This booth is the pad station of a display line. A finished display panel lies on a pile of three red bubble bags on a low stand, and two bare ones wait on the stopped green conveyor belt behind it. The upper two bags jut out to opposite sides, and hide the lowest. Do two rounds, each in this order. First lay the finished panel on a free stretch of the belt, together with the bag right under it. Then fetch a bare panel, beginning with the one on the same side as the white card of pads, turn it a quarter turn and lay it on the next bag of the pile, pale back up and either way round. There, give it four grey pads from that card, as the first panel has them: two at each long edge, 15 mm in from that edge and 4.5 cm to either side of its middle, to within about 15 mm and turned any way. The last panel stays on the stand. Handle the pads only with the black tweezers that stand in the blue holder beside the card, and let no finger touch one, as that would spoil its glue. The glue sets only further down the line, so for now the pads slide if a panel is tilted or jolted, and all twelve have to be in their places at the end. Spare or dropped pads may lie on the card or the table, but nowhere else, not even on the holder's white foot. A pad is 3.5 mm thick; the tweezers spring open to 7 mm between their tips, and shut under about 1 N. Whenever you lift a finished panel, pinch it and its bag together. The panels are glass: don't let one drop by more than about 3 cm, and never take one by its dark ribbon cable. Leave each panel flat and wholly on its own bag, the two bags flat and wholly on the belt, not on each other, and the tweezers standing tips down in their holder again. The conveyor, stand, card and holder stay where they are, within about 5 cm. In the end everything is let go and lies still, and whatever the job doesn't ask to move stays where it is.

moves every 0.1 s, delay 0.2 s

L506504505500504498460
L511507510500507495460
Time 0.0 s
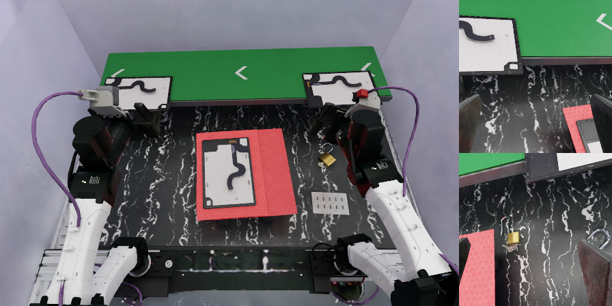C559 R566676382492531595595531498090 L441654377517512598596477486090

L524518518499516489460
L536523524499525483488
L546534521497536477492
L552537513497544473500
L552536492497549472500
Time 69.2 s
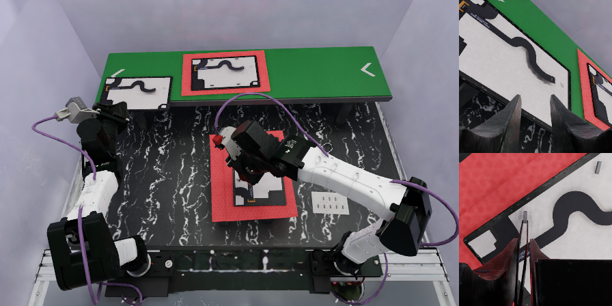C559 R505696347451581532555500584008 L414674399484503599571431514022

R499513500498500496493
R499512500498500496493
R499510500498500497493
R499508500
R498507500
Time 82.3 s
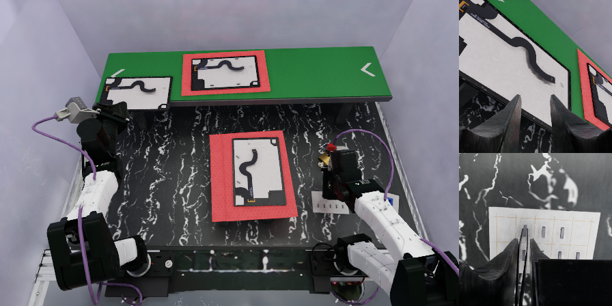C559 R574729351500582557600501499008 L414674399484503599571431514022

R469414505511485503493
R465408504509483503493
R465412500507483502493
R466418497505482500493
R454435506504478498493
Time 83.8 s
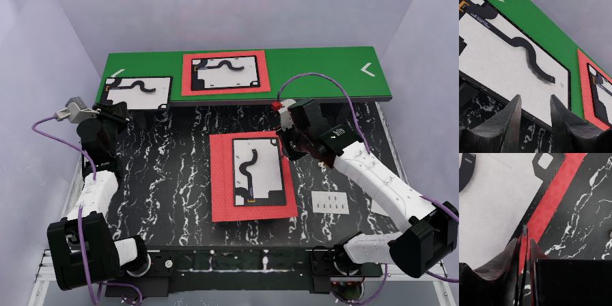C559 R537696367467578554586501551008 L414674399484503599571431514022

R489490509504496502493
R489490508504496502493
R489490508504496502493
R489489508504497502493
R489489508504497502493
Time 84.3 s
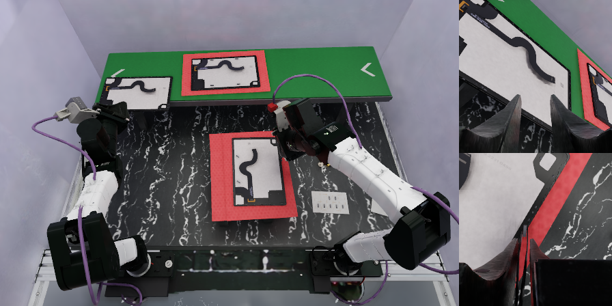C559 R536699368469580551585500552008 L414674399484503599571431514022

R490490507504497502493
R494491504503498502493
R498491502503499501493
R500493500
R501496499
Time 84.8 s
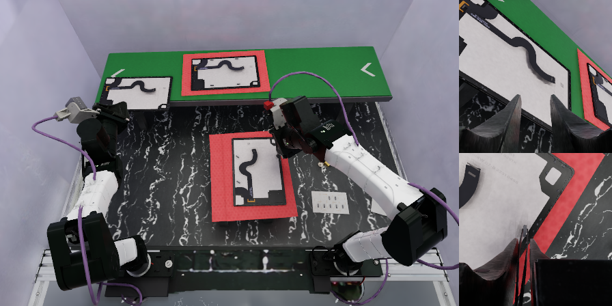C559 R533698370466578552584500554008 L414674399484503599571431514022

R502498498
R502498498
R502498498
R502498498
R502499498
R502500499
R501502499
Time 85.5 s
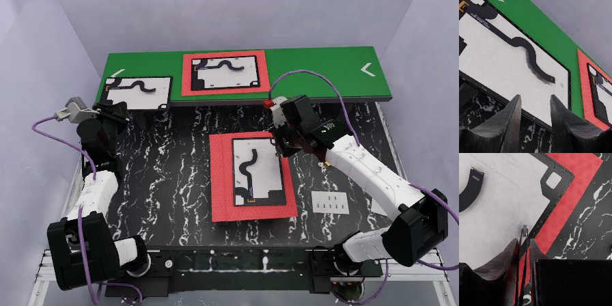C559 R533696371465577553584500555008 L414674399484503599571431514022

R501503499
R501503499
R501506500498500499493
R501508501497500498493
R501511501497500498493
R501513502496500498493
R501514502496500498493
R501514502496501497493
R501513502496501498493
R501511502496501498493
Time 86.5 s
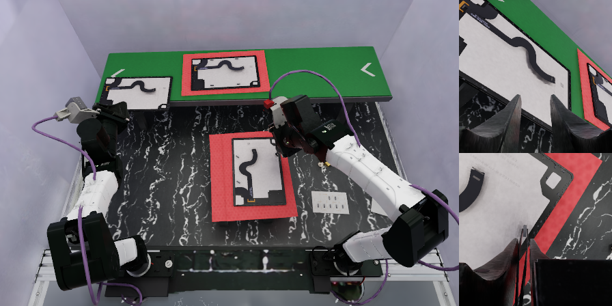C559 R533696371465577553584500555008 L414674399484503599571431514022

R501510502497501498493
R501510502497501498493
R502509501497501499493
R502508501
R502505501
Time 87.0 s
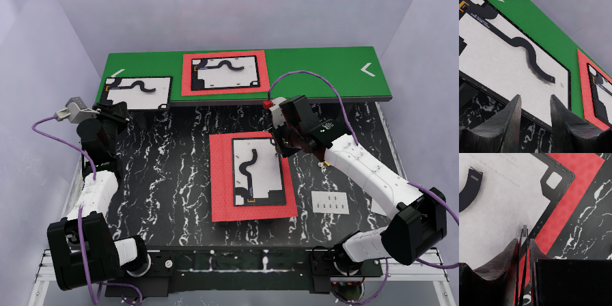C559 R533698371466578552584500555008 L414674399484503599571431514022

R501503500
R500503500
R500503500
R500503500
R501503500
R501503500
R501503500
R501502500
R501502500
R501502500
R502503498498500499517
R503503496498501499517
R502503496498501499515
R503502495
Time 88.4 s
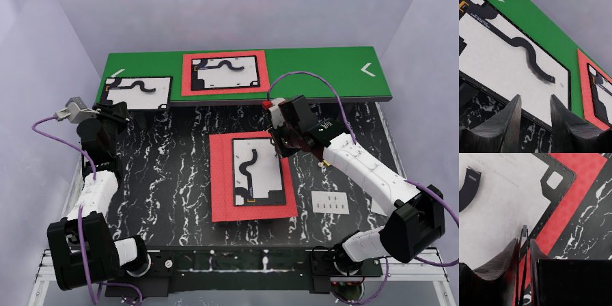C559 R533699371466579551584501555015 L414674399484503599571431514022

R502502495
R502502495
R502502495
R503502495
R502502495
R502502495
R502502495
R503502496
R503502496
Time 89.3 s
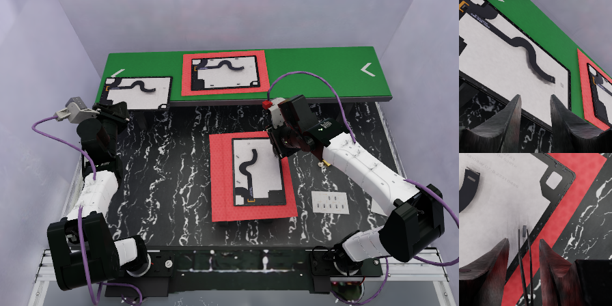C559 R533699371467579551584501554024 L414674399484503599571431514022

R502502497
R501501498
hold
hold
R500500500500499500486
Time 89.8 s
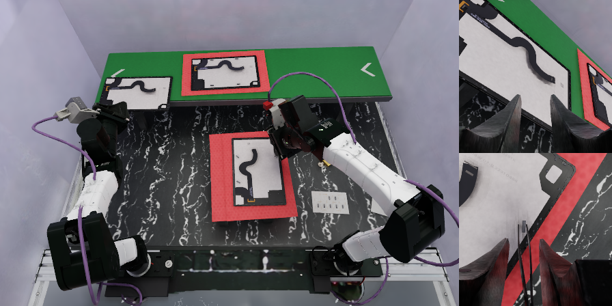C559 R533699370467580550584501554024 L414674399484503599571431514022

R500501500501498499486
R499501500501498499490
hold
hold
hold
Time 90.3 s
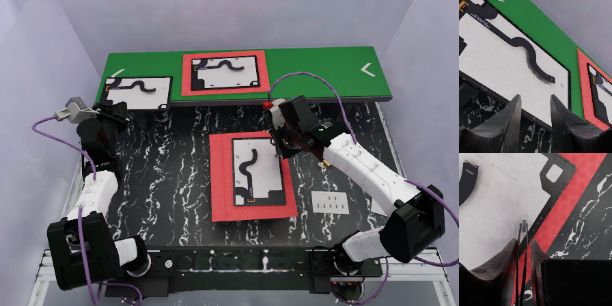C559 R533699370467580550584501554010 L414674399484503599571431514022

R501496500502499500500
R501492499503499501500
R503481497506499503500
R504471496509499505500
R509454490514501508500
R513438487519503512500
R531443474516513512500
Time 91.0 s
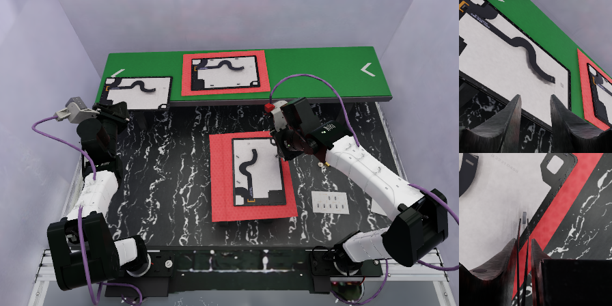C559 R535698368467580550584501554010 L414674399484503599571431514022

R548456464511523510500
R560489459504531508500
R564514459500535507500
R554542470499533506500
R544556481500529505500
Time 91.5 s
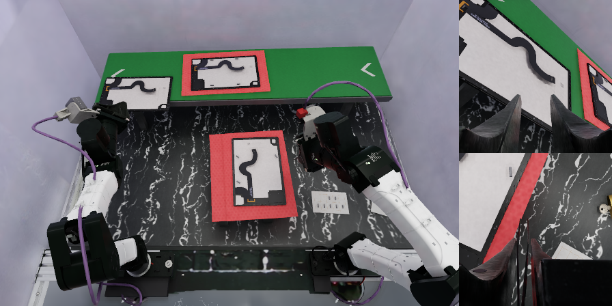C559 R548687354470569565591502540010 L414674399484503599571431514022

R533563492502525506500
R526561501506523507500
R517547508506520505500
R511535512505516504500
R504519515501511501500
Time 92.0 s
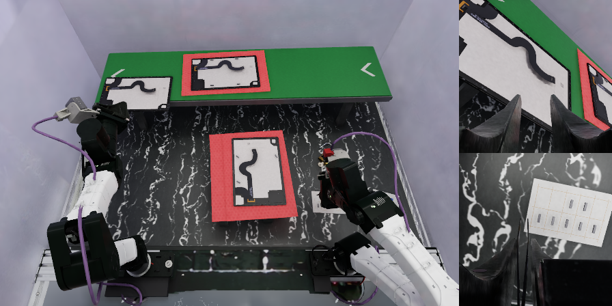C559 R566717340491577563599503511010 L414674399484503599571431514022

R501513516498508499500
R499505515499506499500
R498500515501505500500
R497492517505504502500
R496489516507504502500
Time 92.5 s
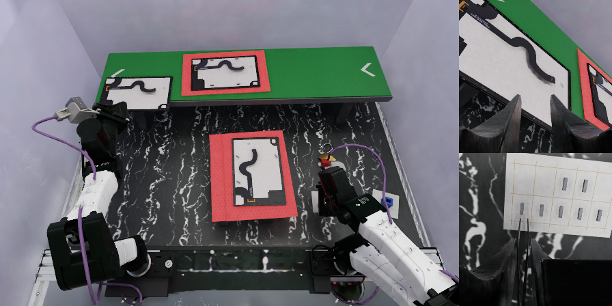C559 R570732338500585553600498503010 L414674399484503599571431514022

R496488516507504503500
R496488516508504503500
R497487516508504503500
R496488516508503503500
R497488514507503503500
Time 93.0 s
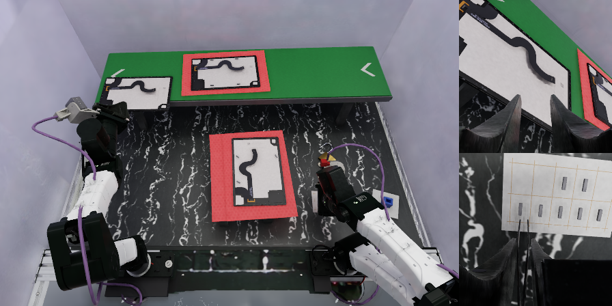C559 R570732338501585553600498502010 L414674399484503599571431514022

R497490512506502502500
R498491508504501501500
R498492506503501501500
R499494504
R499495502
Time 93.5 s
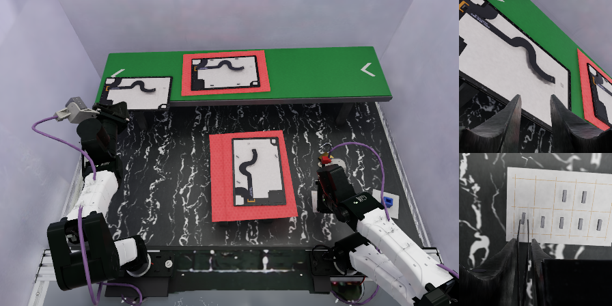C559 R569730341501582557600499499010 L414674399484503599571431514022

hold
hold
hold
R500502498
R500502498
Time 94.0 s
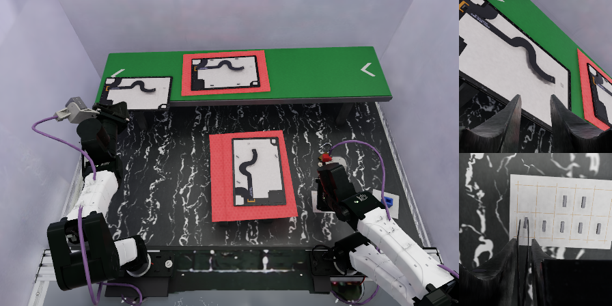C559 R569729343501581559600500498010 L414674399484503599571431514022

R500501498
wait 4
R501504497497499499500
R500506497496499498500
R500507496496499498500
R499505497496499499500
R500502498
hold
hold
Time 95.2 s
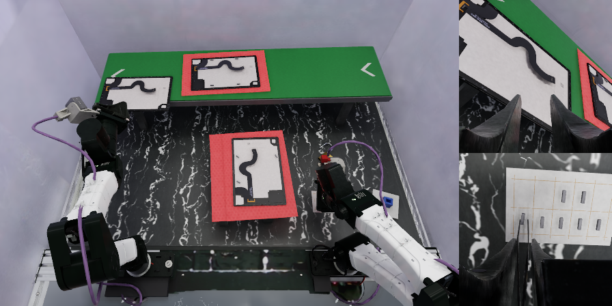C559 R569731341503584555600498498010 L414674399484503599571431514022

hold
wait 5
R498501500
R498500500500498500500
hold
hold
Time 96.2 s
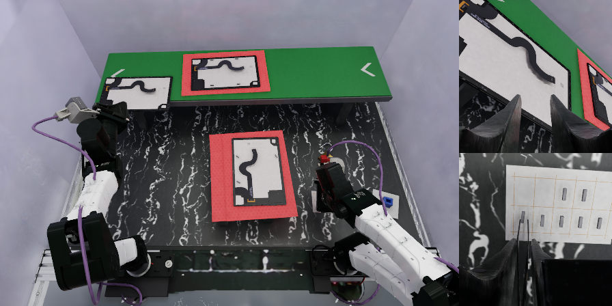C559 R569731341502584554600498499010 L414674399484503599571431514022

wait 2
R499502501
R499504502499499499500
R499506502498499498500
R499506502
R498504503
R498501503
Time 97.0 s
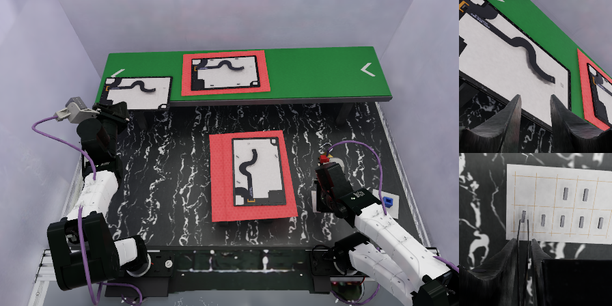C559 R569732341502585553600498499010 L414674399484503599571431514022

R499503502
R499503501
R499503501
R499502501
R501503500
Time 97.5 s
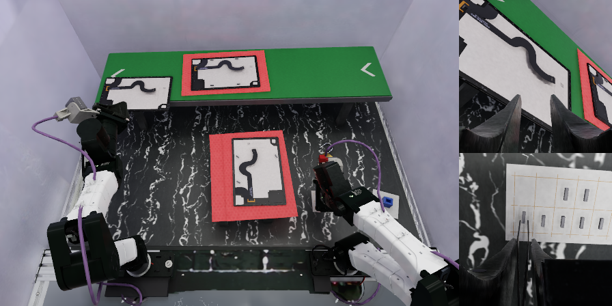C559 R569732341503585552600497499010 L414674399484503599571431514022

R502503499
R502503498
R502504498
R503503498
R503503498
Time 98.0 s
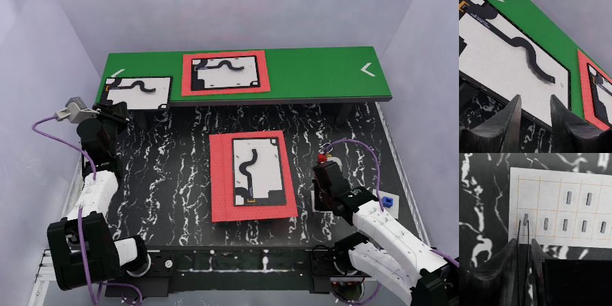C559 R568732342502585553600498500010 L414674399484503599571431514022

R502503498
R502503498499501499490
R502503498499501499490
R503503497498501499493
R502502497498501499493
R502502497499501499493
R502502497
R502501497
R502499498500501500493
R501496499502501501493
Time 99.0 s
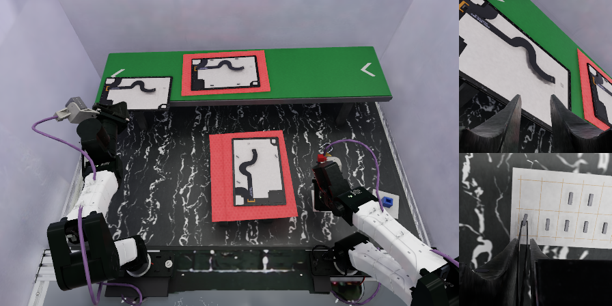C559 R568732342502584554600497500008 L414674399484503599571431514022

R500486502508500504493
R498476505513500506493
R493453504515496508493
R487432504516492509493
R483416499514487508493
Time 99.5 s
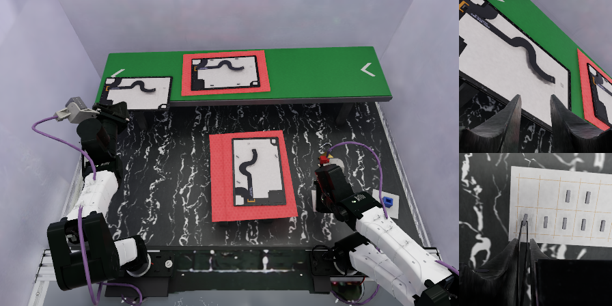C559 R569730342500581559600499500008 L414674399484503599571431514022

R478404496513483507493
R477404490510480506493
R477408485508479504493
R471419486506474503493
R463428489506470501493
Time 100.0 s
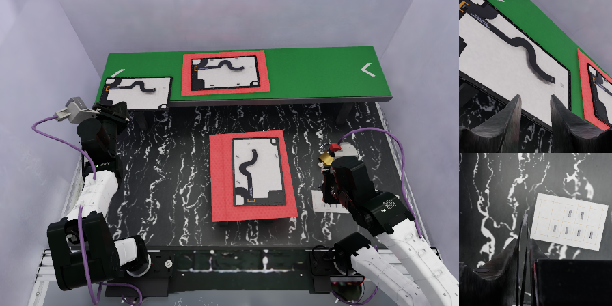C559 R564701342487568572599506512008 L414674399484503599571431514022

R451455497504465499493
R442475504503462498493
R441493509502463497493
R440495514503465499493
R449497516502473501493
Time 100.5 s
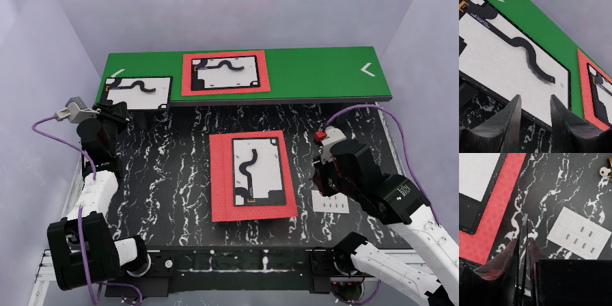C559 R552686340468570564590501544008 L414674399484503599571431514022

R459500516500480501493
R468503515498487501493
R473504513497491501493
R476500512498493502493
R478497510499494503493
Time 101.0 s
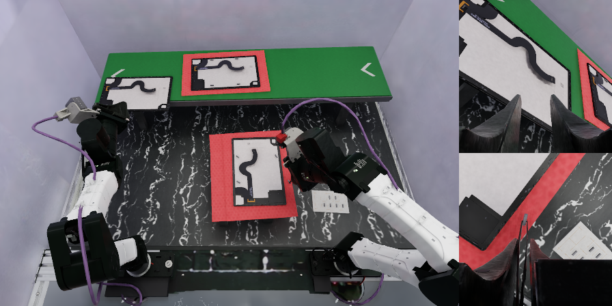C559 R541696344464581547577498563008 L414674399484503599571431514022

R480488508502495506493
R481483507504495507493
R481483507504495508493
R481483507504495508493
R482483507504495508493
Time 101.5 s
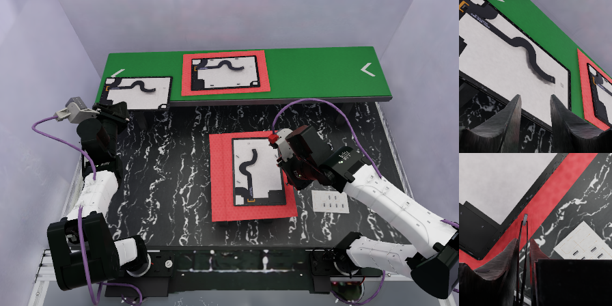C559 R540700345468585542577497564008 L414674399484503599571431514022

R482483507504495508493
R483484506504496508493
R487485504503497507493
R489486504503498506493
R493489503503499504493
R500497500
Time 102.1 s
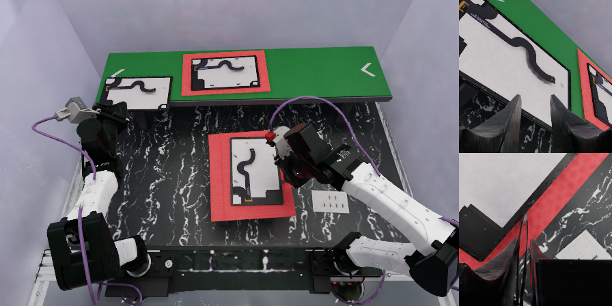C559 R536698347463583542575499567008 L414674399484503599571431514022

R505504497
R506505497
R506505497
R506504497
R506505497
R506504497
R505504497
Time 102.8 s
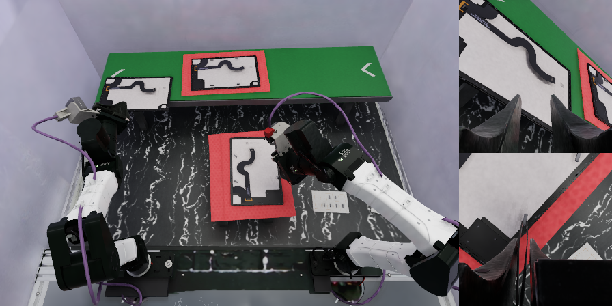C559 R534695348459580544574500568008 L414674399484503599571431514022

R504504498
R503504499
R502504500
R501502500
hold
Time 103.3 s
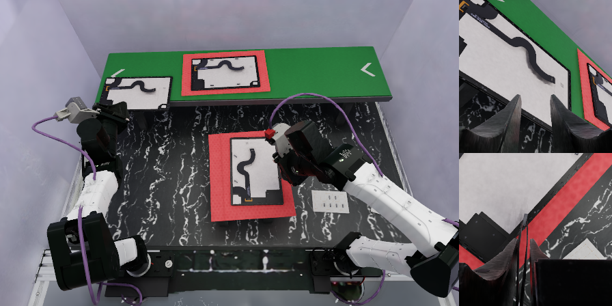C559 R535696347460581544574500568008 L414674399484503599571431514022

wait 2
R498503501499499500493
R495506501498499499493
R493509502497498498493
R492511502497498498493
R491510502497498498493
R492507502
R493504502
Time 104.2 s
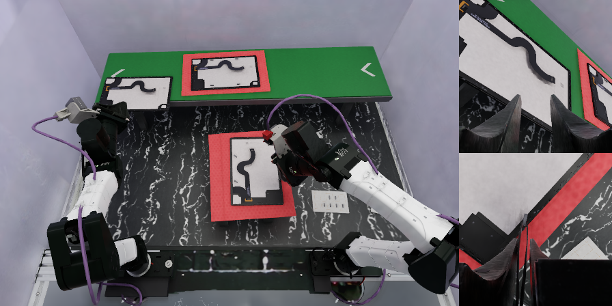C559 R534698347462583541574500568008 L414674399484503599571431514022

R494502503
R494502503
R494502503
R494502503
R494502503
R495502503
R495502503
R495502503
R495501503
R495501503
R495502503
R495502503
R495502503500499501514
R495501503499500502500
R495502502
R499502498498500500490
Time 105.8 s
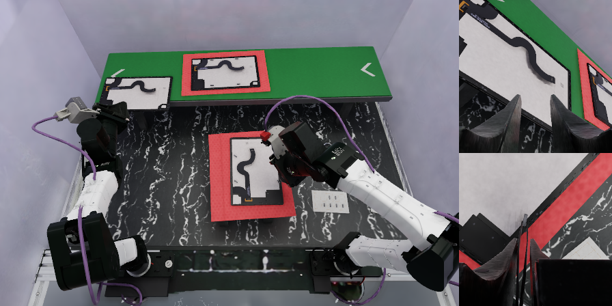C559 R534699347463584540573500568008 L414674399484503599571431514022

R503503495497500499489
R504503494497500499491
R504503495497500499500
R504503495498501498500
R504503496498501498500
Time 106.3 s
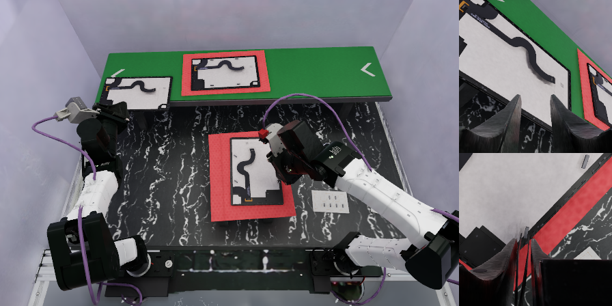C559 R532699349460582542573500569010 L414674399484503599571431514022

R505503496498501498500
R504503496
R504503496
R503502497
R503502497
R503502497
R502502497
R502502497
R502502497
R502502497
R502502497
R502502497
R502502497
R503498497500499500500
R503494496501499501500
R504490496502499502500
R500485500505500505500
R496483506508499507500
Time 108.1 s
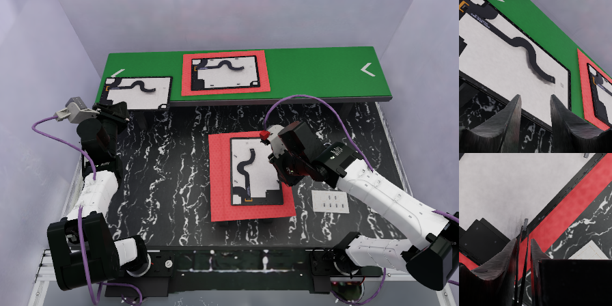C559 R533699348462583540573501568009 L414674399484503599571431514022

R492481510510499508500
R489480514511499509500
R487481516511499509500
R485480518511499509500
R484481519511499509500
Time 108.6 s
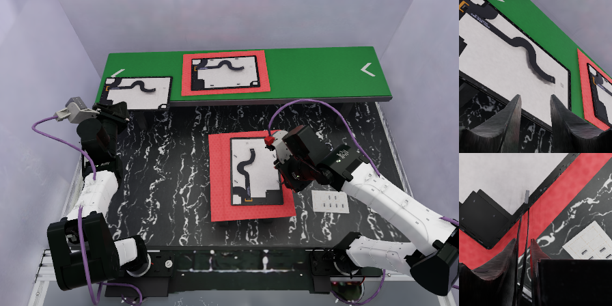C559 R537700343465586536574501568009 L414674399484503599571431514022

R484481519511499509500
R485481518511499509500
R485481518511499509500
R485482518510500509500
R486485516509500507500
R489489514507500506500
R491491511505500504500
